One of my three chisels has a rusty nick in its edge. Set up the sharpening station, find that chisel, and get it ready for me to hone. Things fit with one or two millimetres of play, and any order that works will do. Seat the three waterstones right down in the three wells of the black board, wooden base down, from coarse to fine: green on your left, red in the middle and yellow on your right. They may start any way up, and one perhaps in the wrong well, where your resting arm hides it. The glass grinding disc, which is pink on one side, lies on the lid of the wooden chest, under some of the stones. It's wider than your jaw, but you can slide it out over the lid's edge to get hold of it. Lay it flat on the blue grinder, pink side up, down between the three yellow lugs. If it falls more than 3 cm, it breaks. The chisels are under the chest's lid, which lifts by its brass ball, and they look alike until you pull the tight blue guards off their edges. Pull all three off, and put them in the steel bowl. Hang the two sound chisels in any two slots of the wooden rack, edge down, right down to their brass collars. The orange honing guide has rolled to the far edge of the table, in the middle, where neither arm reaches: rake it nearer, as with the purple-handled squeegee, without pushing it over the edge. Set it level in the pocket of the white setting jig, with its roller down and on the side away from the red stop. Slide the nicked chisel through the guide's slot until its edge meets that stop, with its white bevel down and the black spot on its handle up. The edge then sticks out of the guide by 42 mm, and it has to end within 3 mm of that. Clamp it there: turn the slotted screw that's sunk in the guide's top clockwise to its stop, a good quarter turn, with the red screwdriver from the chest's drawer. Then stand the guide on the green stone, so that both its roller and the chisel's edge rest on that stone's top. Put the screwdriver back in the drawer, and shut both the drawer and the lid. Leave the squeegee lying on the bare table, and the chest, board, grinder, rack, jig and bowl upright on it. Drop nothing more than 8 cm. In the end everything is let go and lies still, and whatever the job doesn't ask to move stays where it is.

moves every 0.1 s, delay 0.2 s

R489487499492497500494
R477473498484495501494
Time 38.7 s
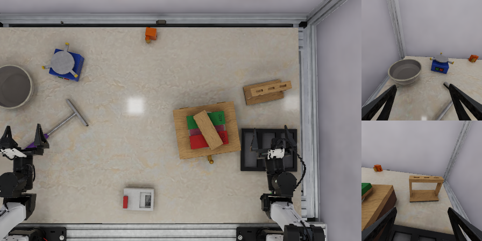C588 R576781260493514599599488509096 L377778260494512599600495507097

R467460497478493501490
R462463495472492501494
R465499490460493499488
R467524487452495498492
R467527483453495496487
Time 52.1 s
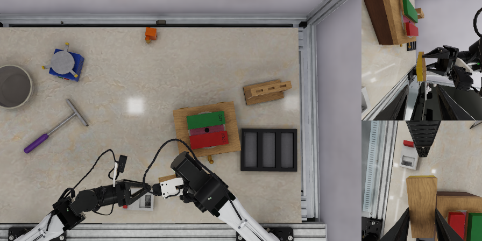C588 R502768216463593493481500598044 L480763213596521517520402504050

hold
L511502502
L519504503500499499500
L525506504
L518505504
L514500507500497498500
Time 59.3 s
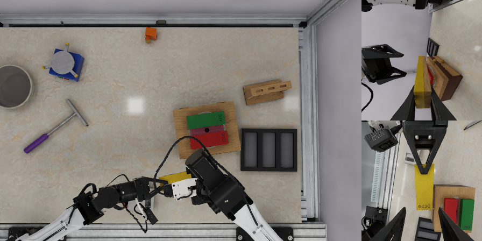C588 R510757217463592493481500598061 L494765217596522519479598493023

hold
hold
hold
R493508501498499499500
R487514502497499498500
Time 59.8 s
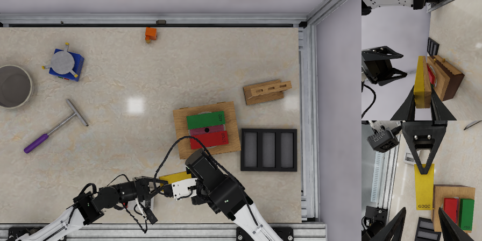C588 R510757217463592493481500598061 L494765217596521519479598496023

R483519502496498498500
R483518504496499498500
R483517502497499499500 L499502499
R484514501 L499502499
R485512500 L499502499
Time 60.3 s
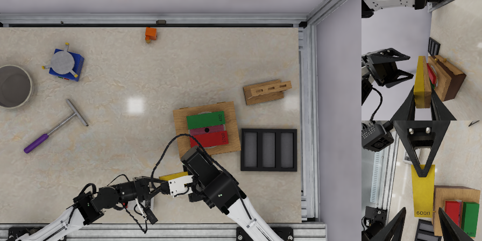C588 R508762218465593489480504598061 L494764217596520519480598496023

R487515499 L499502499
R488516499 L499502499
R489517499 L499502499
R489517499 L499502499
R490516499 L499502499
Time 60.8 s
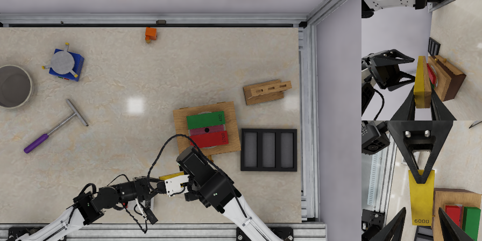C588 R505764218464593490480502598061 L494764217596520519480598496023

R491513499 L499502499
R492510500 L499502499
R493509499
R494509499
R494509498
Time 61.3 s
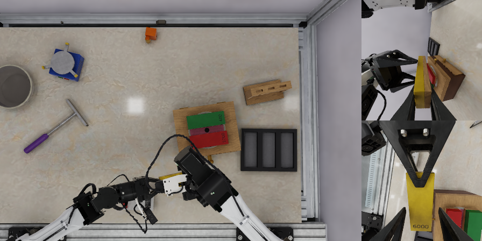C588 R504766218463593490480502598061 L493765217596521519480598495023

R495508498
R497505499
hold
hold
hold
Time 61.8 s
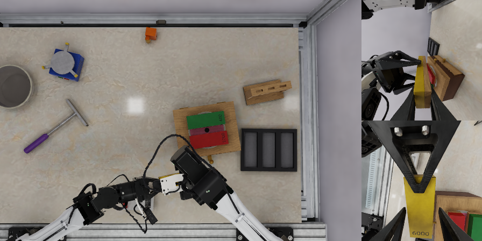C588 R502768218465593489480504598061 L493765217596521519480598495023

R501500500500500500460
R501500500500500500460
R501499500500500500460
R500499501501500500460
R500499501501500500460
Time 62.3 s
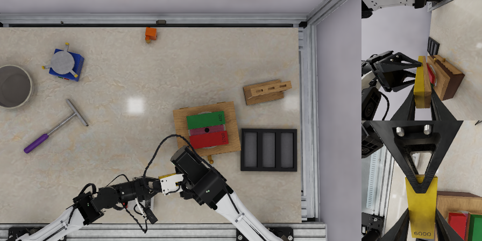C588 R503768217465593488480505598044 L493765217596521519480598495023

R500499501501500500460
L501499499500501500527
L501499499500501500527
L500499499500501500526
L500500499
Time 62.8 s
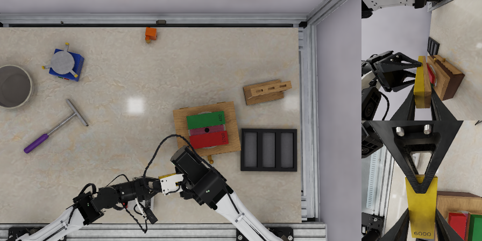C588 R502768217465593488480505598044 L493765217596521519480598495048

hold
hold
hold
L486498498
L471495496
L458493494
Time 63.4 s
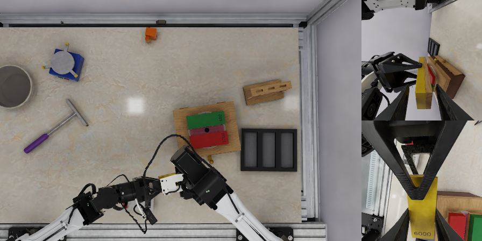C588 R502768218465593488480505598044 L493765217596520518480598495049

L466496497
R515498503500501500490 L465505503497497504500
R529496506500503500490 L464517505494496507500
R540495509499505499490 L457525506491495510500
R545489510500510499490 L454526510488492510500
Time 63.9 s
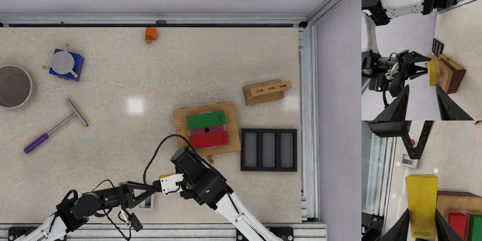C588 R504770217466593488481506598044 L481758213597516519484599497049

R544486508499514499490 L455528513484490511500
R537489502498513498490 L461533513482491511500
R537490501496516497490 L460539514479490511500
R539492502495519496490 L458541514477489511500
R536494502495519496490 L461539511478490510500
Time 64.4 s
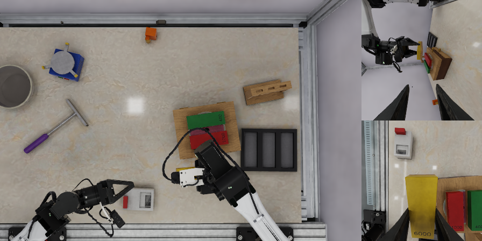C588 R518766222465593494495505600044 L466759218594523526480597486049

R539495502495521496490 L460536510477489509500
R540496501495522496490 L459536509476489507500
R537497500495519496490 L463536507477490507500
R539499501495521496490 L460538508476489506500
R540501501495521496490 L460537507474489505500
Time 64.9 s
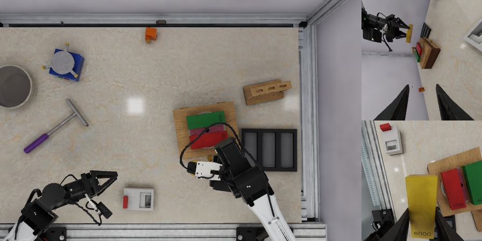C588 R530765226467594499520508598044 L451766224588533534479592466049

R535502500495519496490 L463535505476490504500
R537503502495520496490 L462534505475489503500
R538504502495521496490 L461535503474489501500
R534504500495519497490 L466532502477491501500
R538506501495521497490 L464533502476490500500
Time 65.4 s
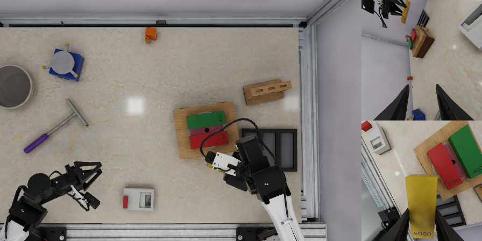C588 R542766228471596502542511590044 L438772230582541539485583446049

R538506501496522497490 L464532501475490499500
R533506500496519497490 L468530500477491499500
R536507503496520497490 L465532501475490497500
R536509505497521497490 L465534500473490495500
R531508504497518498490 L470532500475491496500
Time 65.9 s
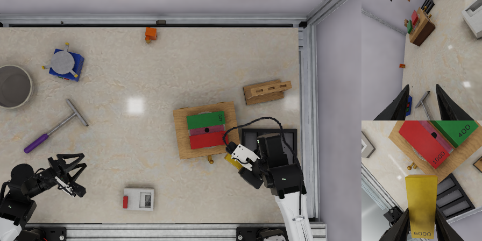C588 R554770230475597503562513577044 L426776234578546544495574432049

R536511505497521497490 L468530500475490494500
R537511507497522497490 L469527500475490492500
R531510505498518498490 L474522500479491493500
R536514506497520498490 L470522503478489491500
R536517507496521498490 L471519504479490490500
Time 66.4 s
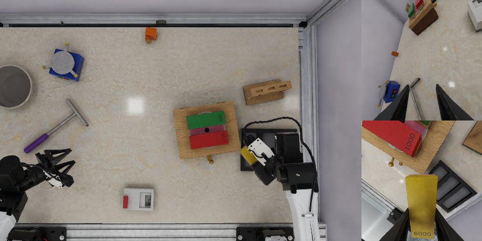C588 R567773232479598506580514559044 L411785238573551546511557419049

R530516505496518498490 L475516504481491490500
R535520507495520498490 L472517505481490489500
R535523506495521498490 L473516504481490487500
R532521506496519498490 L476514503482491488500
R536525506495520498490 L473516504482489487500
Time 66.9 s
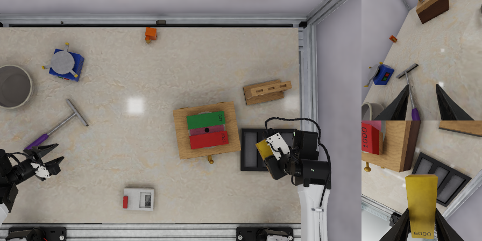C588 R577778235482598507591514540044 L401790241571552547526544414049

R535526506496520498490 L474515503482489486500
R533524506496519498490 L476514502483490486500
R534526505496519498490 L474515504483489485500
R531524505496518498490 L478513502484490485500
R529524504497517498490 L479513502485491485500
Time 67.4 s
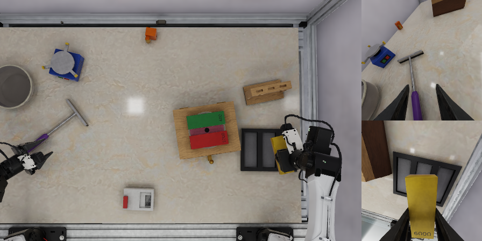C588 R589787237485599507598513517044 L389794245569552551542529414049

R524520502497514498490 L484511500486493487500
R517518501498510499490 L487509499488494487496
R511515500498506499490 L489509498488494487500
R508515498498504499490 L489509498489494488500
R508514497497504500490 L491509497489494488500
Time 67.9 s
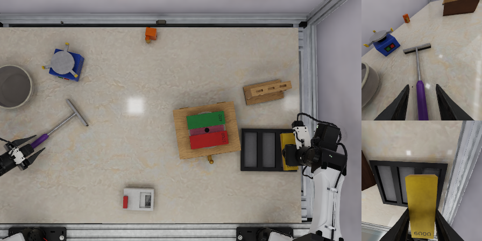C588 R596794239488599508599512503044 L382797248568550554553518417046

R508513497498504500490 L492508497490495489500
R508512497498504500490 L493507498491496489500
R507512496498503500490 L492507499491496490500
R506512496497503500490 L492507499491496490500
R506510496497503500490 L495507497492497490500
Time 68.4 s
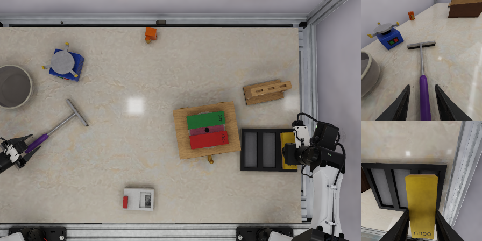C588 R597797239488599507599512502044 L378799249567549555558511419046

R506508496497503500490 L498507495492498491500
R506506496498503500490 L500506494493498491500
R506505495498502500490 L501505494493499492500
R505505495497502500490 L501505494494499492500
R505504494497502500490 L501505494494499493500
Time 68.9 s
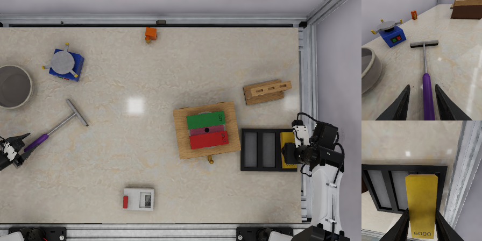C588 R597799240488599508599512501044 L377799249567548556560508421046

R504504495497502500490 L501504494494499494500
R503502496 L501502496496500496500
R501501497 L501500498498500497500
hold
hold
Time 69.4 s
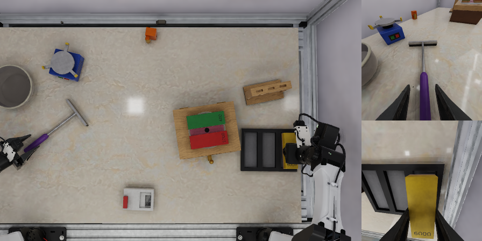C588 R599800239489599506599511499044 L377800248570547554561500421046

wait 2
R499503499 L502506500
R499507499500501501490 L504511500
R499510498 L506516501
R499512499 L508520500
R502509502 L508518500
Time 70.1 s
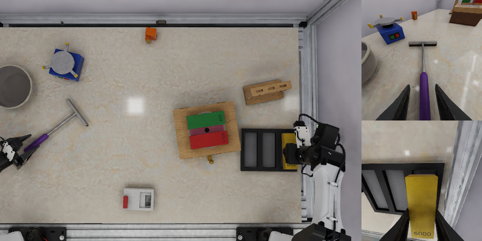C588 R598801238488599505599512498044 L377802248570546554562499421046

R504505505 L509515502
R508503506503501498490 L509511503502501503500
R512503506503501497490 L509511504502501503500
R513502506503500495490 L509510502
R513502506502500495490 L508509502
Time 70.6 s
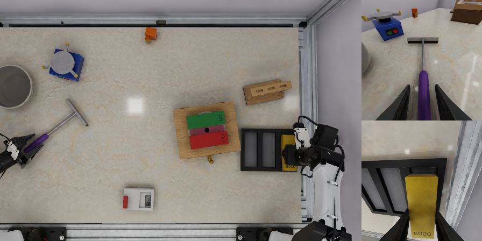C588 R599803238488599505599512497044 L378806249570546554562498421046

R513502506502500491490 L506508501
R512502506502499488490 L506508501500500503500
R511502507502499487490 L505508500500500503500
R509502508503499486490 L505508499499500503500
R504501513504499487490 L504507498499500503500
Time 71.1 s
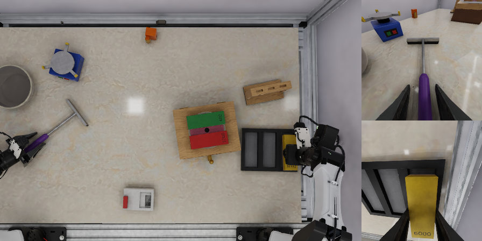C588 R600803237490599504599510497044 L380807250571545555562499421046

R501501517506498489490 L504507497499500503500
R501499520508499491490 L504507497500500504500
R500498522509499494490 L504507497500500504500
R499499522511499496490 L503507498500500504500
R499499522514498497490 L499504501500500503500
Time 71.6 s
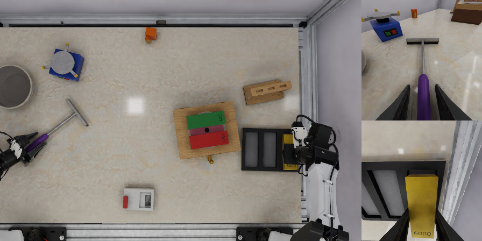C588 R600804238498600503600502498044 L381808250571545554561498421046

R500500520515498497490 L498501502
R499499515515498497490 L498501501
R499500510513498498490
R499502505511499499490
R498503502507499499490
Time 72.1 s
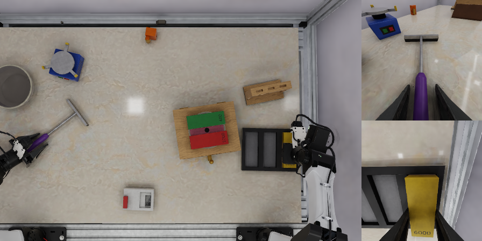C588 R600805240501599512600500498044 L381809249569547554562499421046

R496504499504498500490
R496507497501498500490
R495508494499498501490
R495510492498498501490
R494511489497498501490
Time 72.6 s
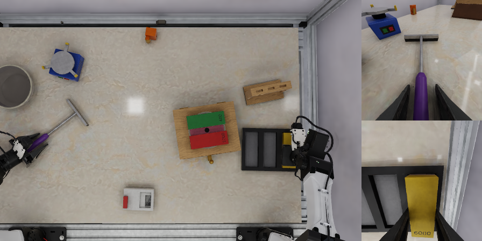C588 R600805239502599517600498498044 L381809249569547554562500421046

R494513487496498501490
R494513487495498501490
R494513487495498502490
R494513487495498502490
R493513487495498502490
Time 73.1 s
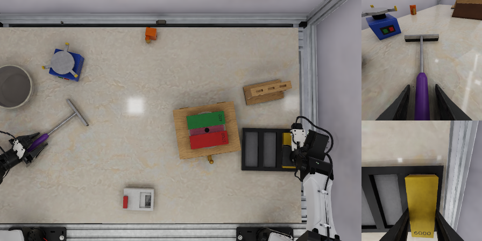C588 R600805239502598518600498498044 L381809250569547554561500421046

R494513487495498502490
R494513487495498502490
R494513487495498502490
R494513487495498501490
R494513487495498501490 L501499500500500500460
R494513487495498501490 L501499500500500500460
R494512488495498502490 L500499500500500500469
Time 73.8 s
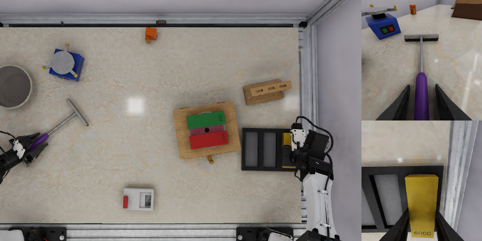C588 R600805239502598518600498498044 L381809250570547554561500421031

R494512488495498502490 L500501499499500500481
R493512488495498502490 L500501499500500500481
R493513487495498502490 L500500500500500500481
R495509491496499501514 L501485500
R497506494498499501514 L501470500
